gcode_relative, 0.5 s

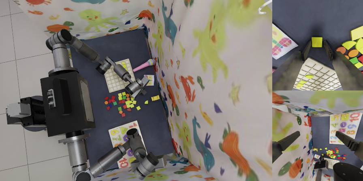R 376 -374 319, 28 -1 -96, -96 1 -28, 92. L 398 59 14, 1 0 -100, -78 -62 -1, 33. Camera 317 -184 1439, 4 17 -98, 98 -22 0

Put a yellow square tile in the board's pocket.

T2 G91 G1 X0.1 Y-0.3 Z0.6 A0.1 B0.1 C0.1 S0.0
